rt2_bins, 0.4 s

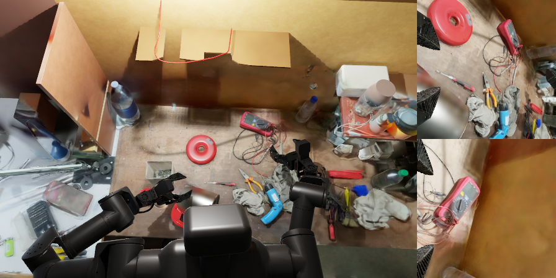R 486 -333 182, 79 22 -57, 26 -96 -1, 95. L 312 84 170, 36 -70 -62, -92 -39 -9, 56. Camera 39 19 1462, 34 -2 -94, -4 -100 1

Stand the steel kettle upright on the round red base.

0 128 128 128 128 128 128 0 91 150 121 134 114 91 145
